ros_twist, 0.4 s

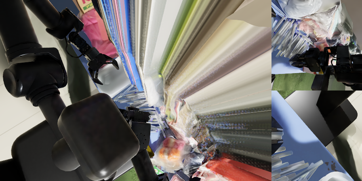R 154 36 61, -16 16 -97, 66 75 1, 16. L 185 219 191, 19 -86 -47, -98 -21 0, 96. Camera 160 -32 1087, 10 15 -98, 84 -54 0

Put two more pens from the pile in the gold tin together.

right_twist: {linear: {x: -0.015, y: -0.058, z: 0.205}, angular: {x: 0.37, y: 0.23, z: -0.99}}
right_gripper: {position: 0.000}
left_twist: {linear: {x: 0.000, y: 0.000, z: 0.000}, angular: {x: 0.00, y: 0.00, z: 0.00}}
left_gripper: {position: 0.096}
